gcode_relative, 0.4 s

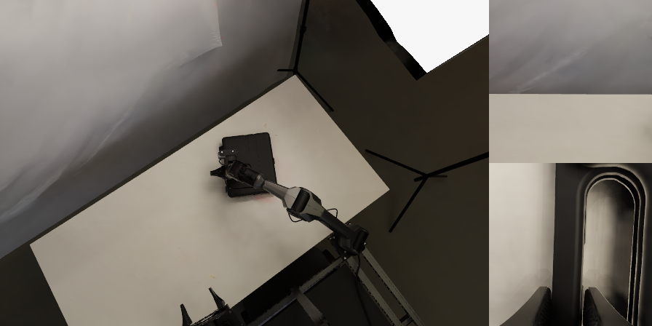R 525 -69 36, 29 7 -95, -45 -87 -20, 16. L 180 280 235, 99 -12 -3, -12 -99 4, 100. Camera 245 38 1342, 20 -14 -97, -58 -81 0

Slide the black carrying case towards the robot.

T1 G91 G1 X-28.5 Y17.1 Z-0.5 A-2.5 B1.7 C5.7 S0.0
